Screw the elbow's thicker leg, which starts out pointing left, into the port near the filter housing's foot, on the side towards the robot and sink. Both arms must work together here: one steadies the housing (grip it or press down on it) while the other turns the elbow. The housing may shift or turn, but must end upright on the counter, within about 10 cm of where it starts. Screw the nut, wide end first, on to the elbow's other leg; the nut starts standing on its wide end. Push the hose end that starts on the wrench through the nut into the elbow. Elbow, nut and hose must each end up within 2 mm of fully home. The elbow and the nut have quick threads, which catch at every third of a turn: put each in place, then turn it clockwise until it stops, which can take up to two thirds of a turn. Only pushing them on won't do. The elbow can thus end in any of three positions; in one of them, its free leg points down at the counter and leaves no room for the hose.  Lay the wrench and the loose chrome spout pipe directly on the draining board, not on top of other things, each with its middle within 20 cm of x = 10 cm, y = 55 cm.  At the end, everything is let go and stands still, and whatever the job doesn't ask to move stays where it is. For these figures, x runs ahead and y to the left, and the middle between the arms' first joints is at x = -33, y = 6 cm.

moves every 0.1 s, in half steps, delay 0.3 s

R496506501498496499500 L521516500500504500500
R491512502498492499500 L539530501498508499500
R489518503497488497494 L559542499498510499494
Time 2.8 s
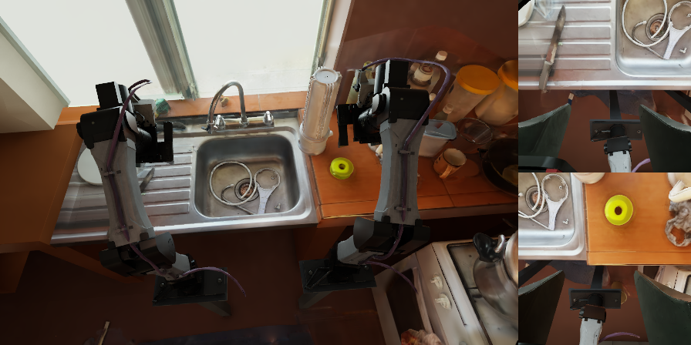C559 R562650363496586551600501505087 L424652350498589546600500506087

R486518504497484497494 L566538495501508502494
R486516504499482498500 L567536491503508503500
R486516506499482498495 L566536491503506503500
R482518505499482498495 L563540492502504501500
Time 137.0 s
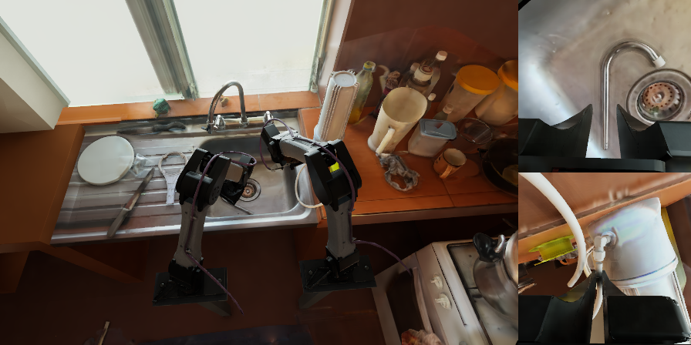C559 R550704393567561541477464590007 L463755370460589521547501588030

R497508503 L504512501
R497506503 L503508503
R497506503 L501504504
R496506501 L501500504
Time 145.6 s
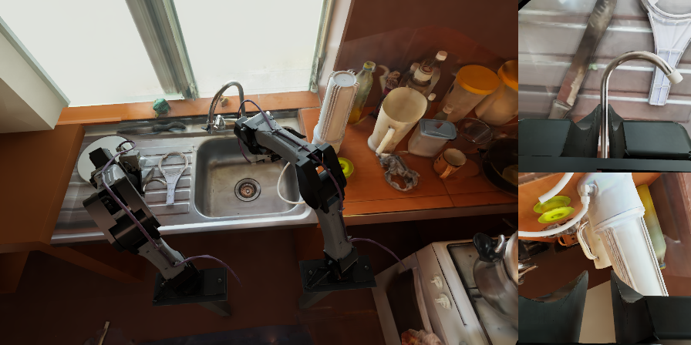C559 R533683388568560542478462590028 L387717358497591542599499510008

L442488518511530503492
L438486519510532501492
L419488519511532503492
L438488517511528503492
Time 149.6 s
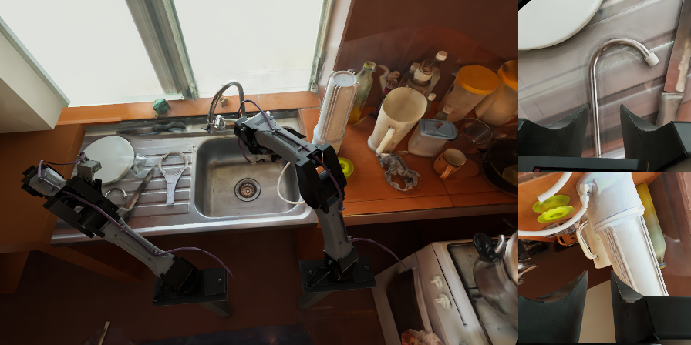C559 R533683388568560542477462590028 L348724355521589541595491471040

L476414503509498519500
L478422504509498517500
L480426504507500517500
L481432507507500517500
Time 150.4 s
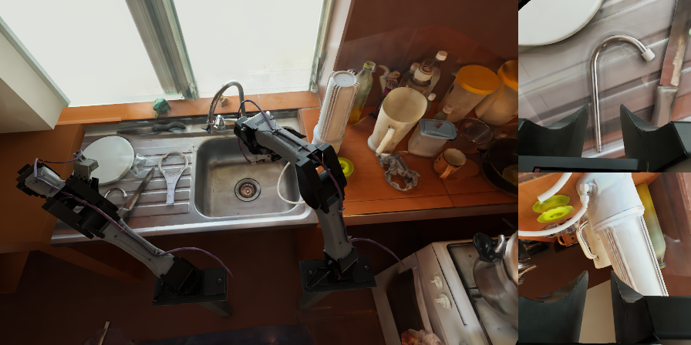C559 R533683388568560542477462590028 L347720354520589542595492472040

L486458504503500509500
L494486500
L499506496
L502510494
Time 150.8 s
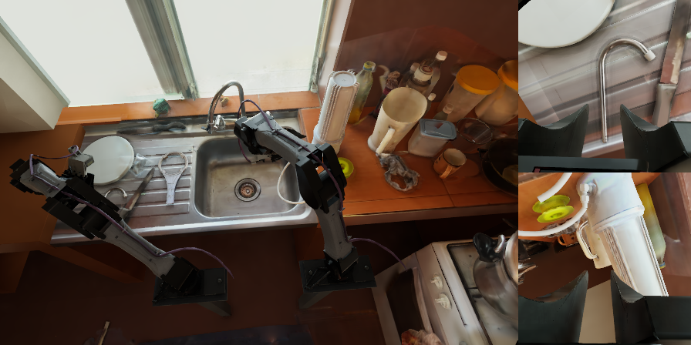C559 R533683388568560542477462590028 L345712355515588545596499471040

L501510496
L503510497
L501510498
L502510499
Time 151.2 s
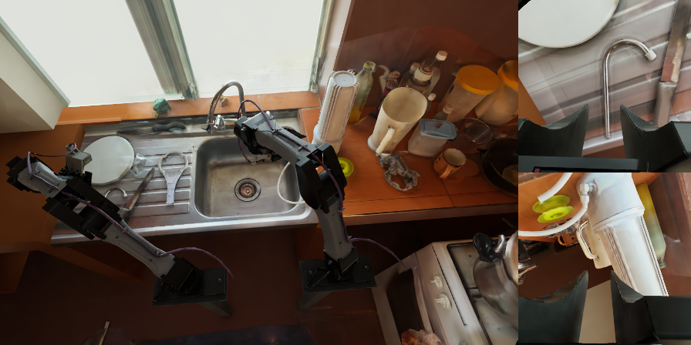C559 R533683388568560542478462590028 L344710355514588545596500471040

L502508499
L502508499
L502508499
L500508500
L500508500
L502508501
L500508500
L502508499
L502508501
L502508499
L502508499
L502506499
L502506499
L502506499
L500504500
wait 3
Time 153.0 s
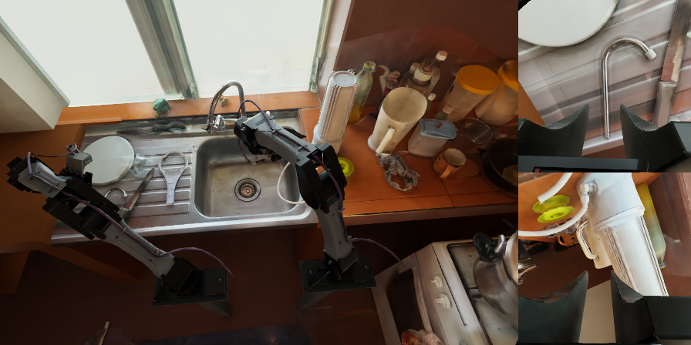C559 R533683388568560542478462590028 L345711355514588545596499471040

hold
hold
hold
hold
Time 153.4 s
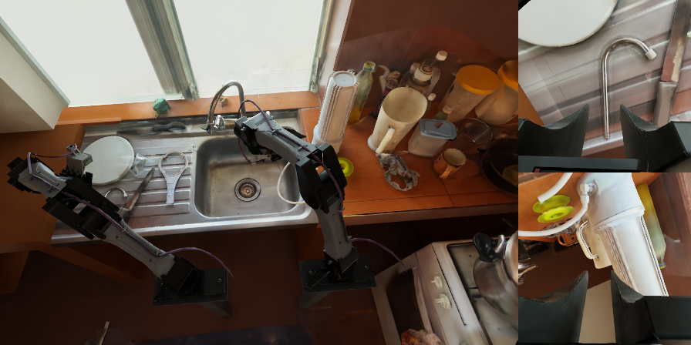C559 R533683388568560542478462590028 L345711355514588545596499471040

done
